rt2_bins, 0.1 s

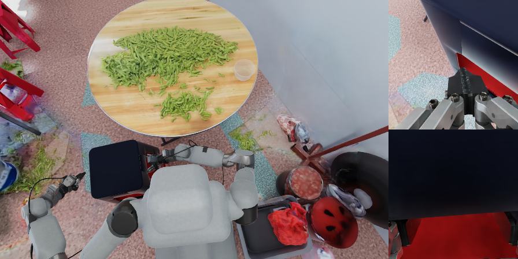R 286 286 624, -8 90 -43, 100 8 0, 70. L 246 579 730, 62 -29 -73, -61 -77 -21, 0. Camera -6 -40 1935, 36 -2 -93, -9 -100 -1

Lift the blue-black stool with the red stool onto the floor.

0 128 128 128 128 128 128 78 128 128 128 128 128 128 255
